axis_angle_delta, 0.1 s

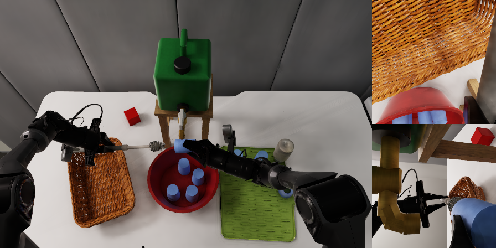R 359 0 193, 43 88 -19, -1 -20 -98, 37. L 375 255 141, 17 -43 -89, 98 2 18, 14. Camera -6 -23 896, 54 4 -84, 5 -100 -2

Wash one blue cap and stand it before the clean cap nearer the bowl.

right rotation: -0.75 0.14 0.65 0.1; gripper: 0.0
left position: -0.3 -0.1 -0.1; rotation: -0.77 0.60 -0.23 1.3; gripper: 0.0
